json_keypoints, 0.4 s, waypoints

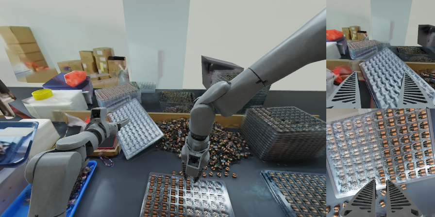R 219 -96 62, 0 0 -100, 34 94 0, 28. L 447 268 203, 94 0 -34, 0 -100 0, 119. Base. Camera -119 25 600, 87 0 -50, 0 -100 1
{"right": {"points": [219.3, -96.4, 182.1, 211.3, -119.0, 62.1, 227.5, -73.6, 62.2]}, "left": {"points": [334.1, 267.6, 244.2, 447.0, 198.2, 203.5, 446.9, 336.9, 203.1]}, "base": [0.0, 0.0, 0.000]}

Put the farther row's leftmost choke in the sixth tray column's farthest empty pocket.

{"right": {"points": [256.7, -105.8, 184.0, 240.1, -124.2, 64.0, 274.3, -88.3, 63.9]}, "left": {"points": [334.2, 267.4, 244.3, 447.0, 198.2, 203.3, 446.8, 336.9, 203.1]}}
